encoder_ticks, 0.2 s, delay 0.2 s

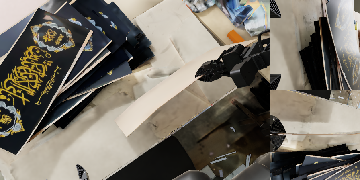R joints 97 -57 -81 -136 -17 -9 49, 266 -323 294, 31 51 -80, 92 4 38, 2. L joints 57 12 5 -144 8 27 -1, 276 233 138, 82 -11 -57, -14 -99 -2, 105. Camera 185 -15 1021, 21 -14 -97, -56 -83 0
3147,1404,1131,501,1856,1942,2609,2,2695,2187,2103,406,2142,2353,2041,105

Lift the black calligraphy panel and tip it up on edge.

3134,1328,1069,502,1787,2047,2681,0,2695,2187,2103,406,2142,2353,2041,105
